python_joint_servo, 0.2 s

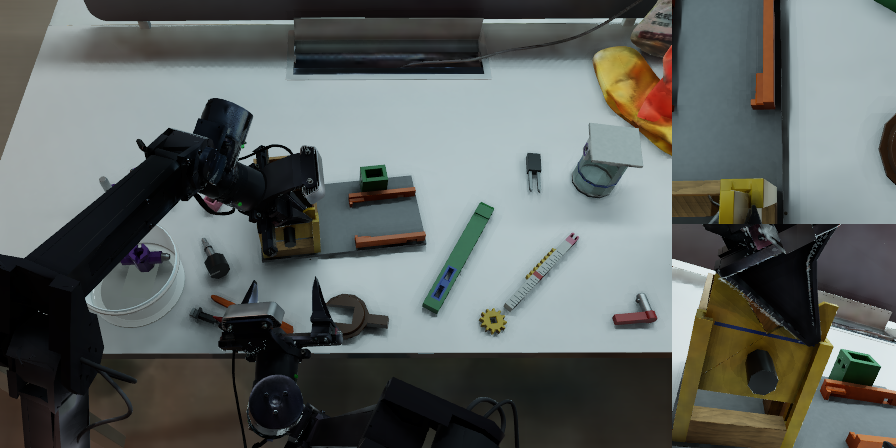R joints 65 136 68 77 66 -23, 343 92 88, 100 2 3, 1 -97 25, 88. L joints -16 121 104 -49 35 57, 448 74 112, 14 -65 -75, -98 -19 -2, 4. Camera -4 -5 852, 51 4 -86, 6 -100 0
right.servo_j([1.138, 2.379, 1.190, 1.351, 1.148, -0.396])
right.gripper.move(0.088)
left.servo_j([-0.285, 2.119, 1.811, -0.848, 0.609, 0.995])
left.gripper.move(0.004)

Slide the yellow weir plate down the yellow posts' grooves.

left.servo_j([-0.284, 2.113, 1.806, -0.845, 0.614, 0.994])
left.gripper.move(0.000)
